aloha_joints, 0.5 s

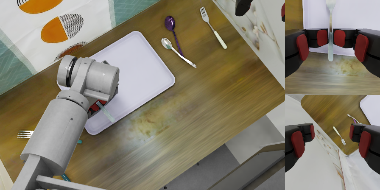R joints 55 101 56 46 -150 -108 26, 380 -387 330, -1 3 -100, 67 74 2, 106. L joints -49 116 -129 67 11 62 -57, 485 127 54, 6 -5 -100, 8 -100 5, 2. Camera 222 128 1032, 20 -14 -97, -56 -83 0
[-0.847, 2.020, -2.252, 1.173, 0.198, 1.082, -1.000, 0.02, 0.958, 1.768, 0.973, 0.800, -2.617, -1.880, 0.456, 1.00]

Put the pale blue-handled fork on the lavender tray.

[-0.475, 2.020, -2.705, 0.682, 0.834, 1.443, -1.025, 0.00, 0.958, 1.768, 0.973, 0.800, -2.617, -1.880, 0.456, 1.00]
